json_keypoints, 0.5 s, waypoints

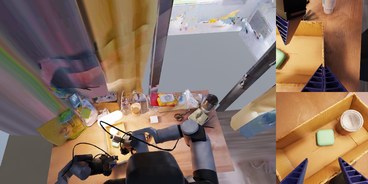R 319 112 87, 19 46 -86, 93 -36 1, 66. L 209 156 65, 14 -63 -76, -98 -22 0, 3. Camera 52 11 1235, 49 -2 -87, -8 -100 -2
{"right": {"points": [296.5, 56.3, 190.4, 279.3, 127.6, 86.2, 359.3, 96.5, 87.1]}, "left": {"points": [191.8, 231.7, 157.2, 197.5, 153.7, 65.5, 220.2, 158.9, 65.5]}}

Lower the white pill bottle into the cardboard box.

{"right": {"points": [243.4, -36.8, 209.4, 226.6, 40.5, 109.5, 307.1, 9.6, 109.2]}, "left": {"points": [191.6, 231.7, 157.3, 198.9, 154.0, 65.6, 218.4, 158.4, 65.6]}}
